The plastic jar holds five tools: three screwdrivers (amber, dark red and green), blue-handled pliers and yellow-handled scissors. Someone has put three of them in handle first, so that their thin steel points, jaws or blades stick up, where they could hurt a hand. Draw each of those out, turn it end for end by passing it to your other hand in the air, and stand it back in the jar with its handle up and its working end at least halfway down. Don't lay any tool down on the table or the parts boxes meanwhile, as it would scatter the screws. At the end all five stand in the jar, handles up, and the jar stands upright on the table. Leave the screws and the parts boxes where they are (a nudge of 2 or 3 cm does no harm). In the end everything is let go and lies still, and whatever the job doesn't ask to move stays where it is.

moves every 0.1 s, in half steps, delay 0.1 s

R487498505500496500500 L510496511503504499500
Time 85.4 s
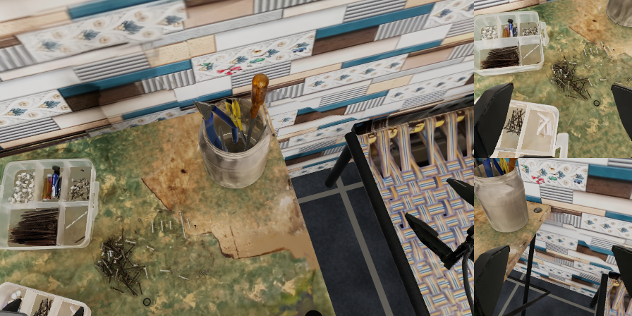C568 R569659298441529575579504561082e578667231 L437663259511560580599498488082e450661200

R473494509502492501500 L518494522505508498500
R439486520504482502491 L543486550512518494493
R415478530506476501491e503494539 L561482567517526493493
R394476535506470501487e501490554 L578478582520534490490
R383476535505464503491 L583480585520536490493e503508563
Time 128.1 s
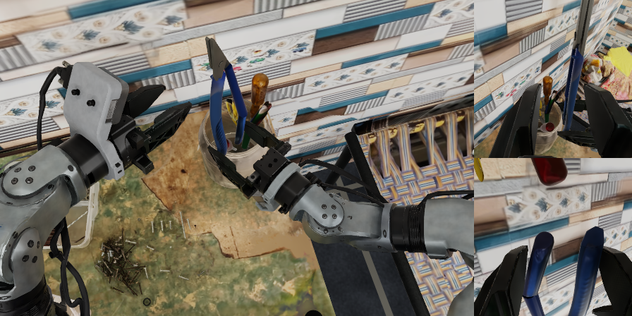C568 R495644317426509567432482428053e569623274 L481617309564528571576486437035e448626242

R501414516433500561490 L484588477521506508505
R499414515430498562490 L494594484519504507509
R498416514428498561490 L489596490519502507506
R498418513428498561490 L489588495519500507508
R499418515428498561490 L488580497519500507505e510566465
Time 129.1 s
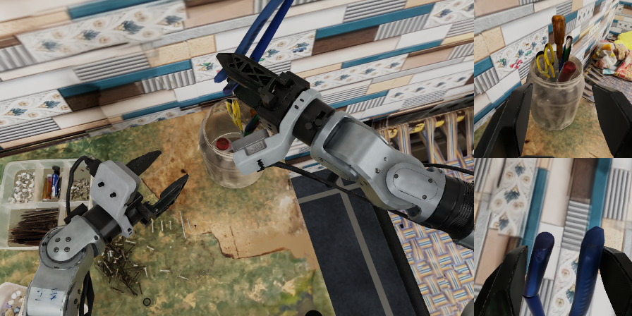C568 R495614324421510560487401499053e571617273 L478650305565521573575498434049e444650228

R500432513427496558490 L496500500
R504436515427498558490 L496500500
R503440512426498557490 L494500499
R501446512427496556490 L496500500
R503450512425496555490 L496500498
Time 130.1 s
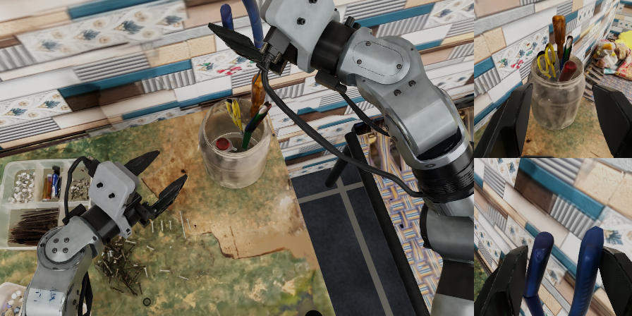C568 R495595331415509552548472583052e558613276 L477650305565522573575499434049e444650227

R500488504459496529490
R500488500481498515490
R495488496494496508490
R494488495
R492488494505496504490
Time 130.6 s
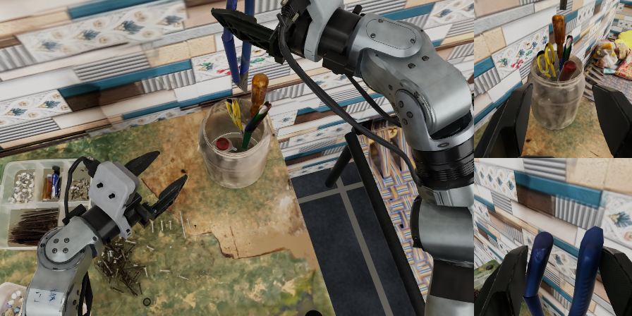C568 R496595333414509550551502586052e555611276 L478650305565522573575499434049e444650227

R492488494505496503490
R493488492505496503490
R494494495
R495496496
hold
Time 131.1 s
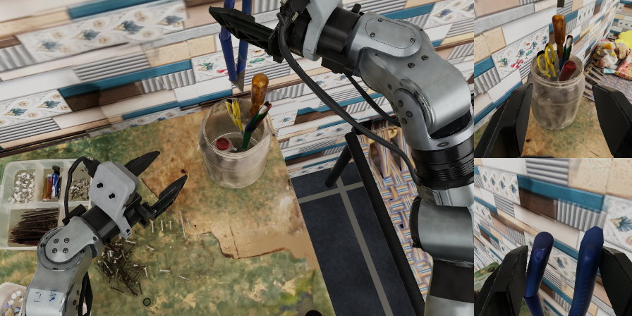C568 R495593332413507549549501587052e555611276 L478650305565522573575499434049e444650227

hold
hold
hold
R500512500
R496524500
R488548497500498500490
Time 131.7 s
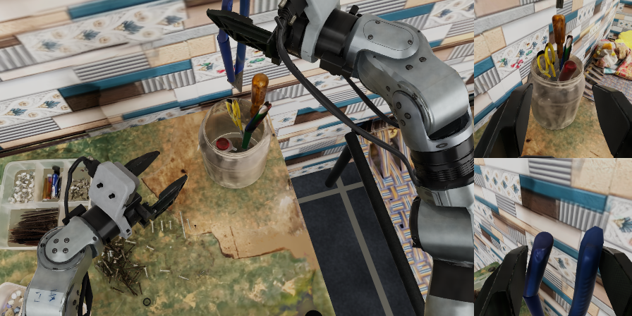C568 R495596332413508548549500587052e556613276 L478650305565522573575499434049e444650227

R483560494501496503490
R478572490501492503490
R475570488503492504490
R477570489505494503490
R482570491505496503490
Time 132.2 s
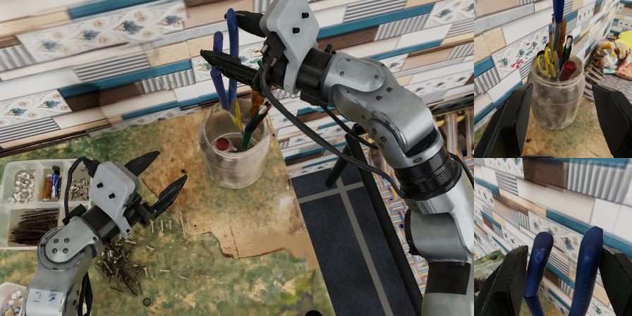C568 R491615331411510545546502589052e558625277 L478650305565522573575499434049e444650227

R489570495509498500490
R495572497510498498490
R498574499511500496490
R496574498511500496490
R497574496511500496490e496556485
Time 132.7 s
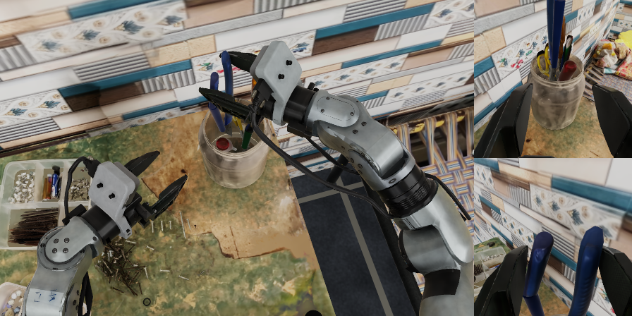C568 R490631330411510544544499590052e560636276 L478650305565522573575499434049e444650227

R496574498512500497490e494554484
R500564500512500497490
R505554504512502497490
R501552503508502497490
R501546503505500498490
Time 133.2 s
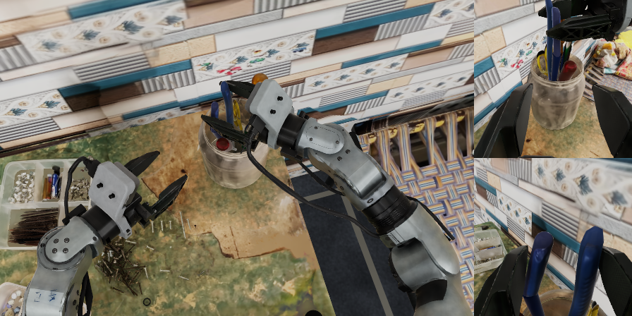C568 R489647330411510545544492589052e560646273 L478650305565522573575499434049e444650227

R499536502
R502530501504500497490
R502518501504502497516
R502508501503502499516
R501504503500502500514
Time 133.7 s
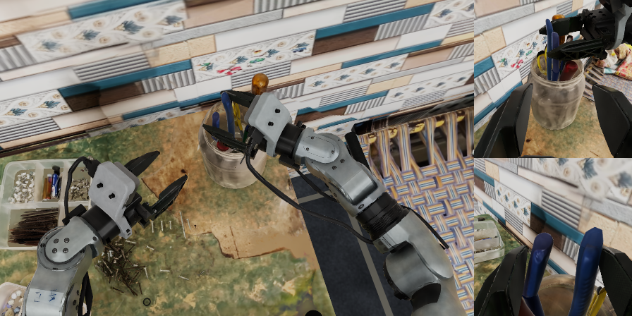C568 R490653330411509545544489589059e559649271 L478650305565522573575499434049e444650227

R500508500
R505508498
R508508497
R528504487
R548500479
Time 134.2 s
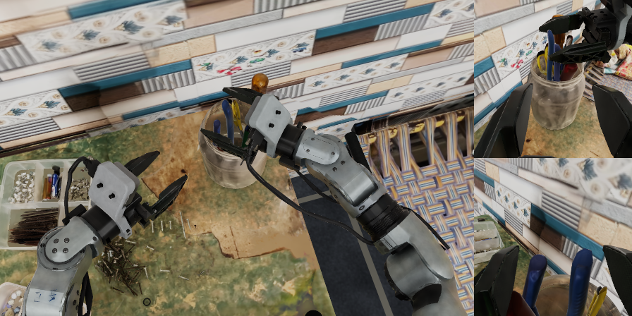C568 R491654329411509545544488589067e563649270 L478650305565522573575499434049e444650227

R571494468
R578486458496498500500
R594482457489500499491
R601480456484500497491e582486449
R606478456481500498488e577480446
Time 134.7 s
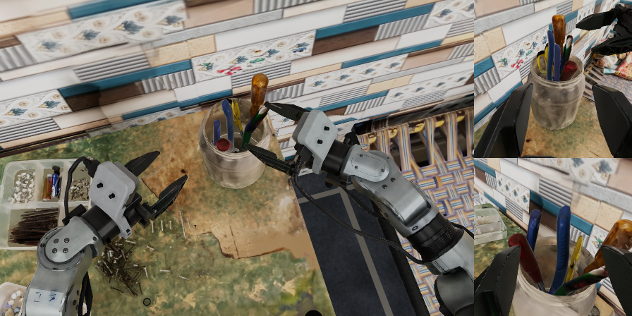C568 R508654323412514546545490589062e577649264 L478650305565522573575499434049e444650227

R606476460479502497493
R585476470486502498494
R560480478489502499500
R529488490495502502500
R517494497
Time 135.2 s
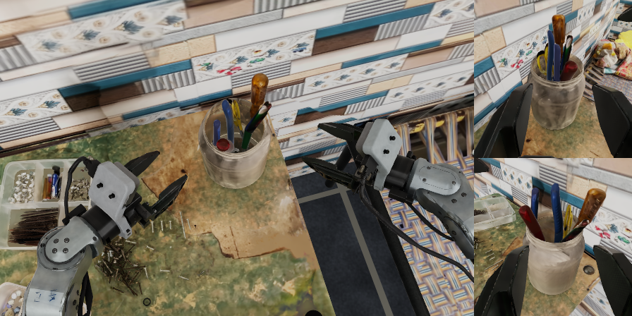C568 R527650315413521545546499589051e589643254 L478650305565522573575499434049e444650227

R509500500
R509504500
R510506503
R508504502
R508504502
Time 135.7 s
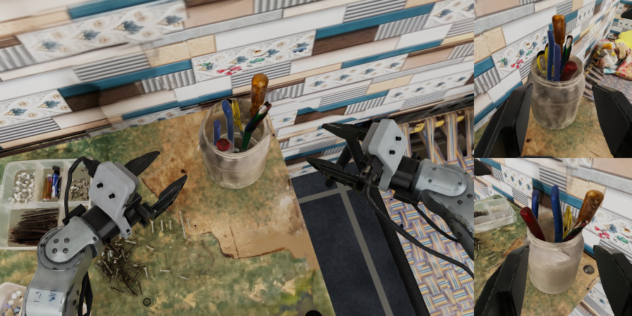C568 R527650315413521545546499589051e590643254 L478650305565522573575499434049e444650227

R505504503
R504502502
hold
hold
hold
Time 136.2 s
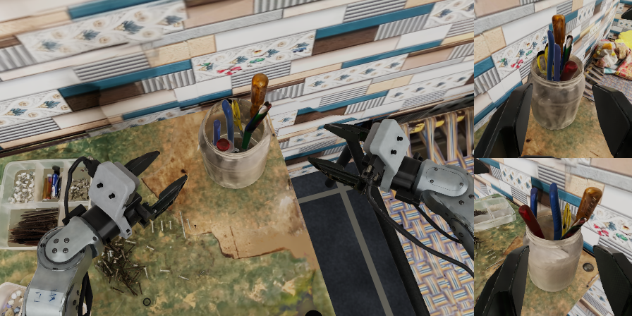C568 R528650315414521545546500589051e590643253 L478650305565522573575499434049e444650227

hold
hold
hold
hold
hold
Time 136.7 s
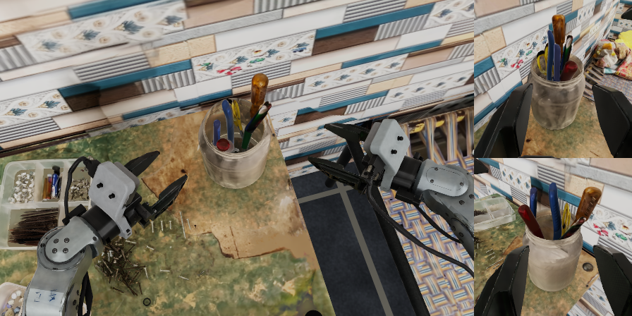C568 R528650315414521546547500588051e590643253 L478650305565522573575499434049e444650227

hold
hold
hold
hold
hold
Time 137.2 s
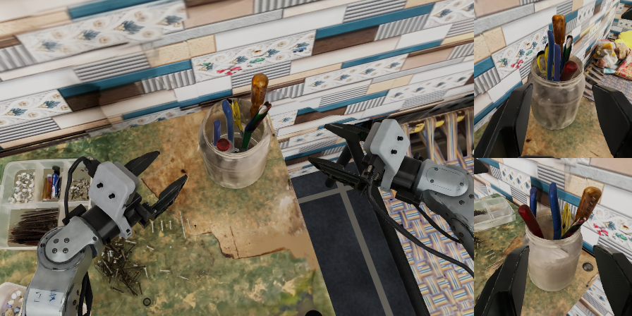C568 R528650315414521546547500588051e590643253 L478650305565522573575499434049e444650227

done
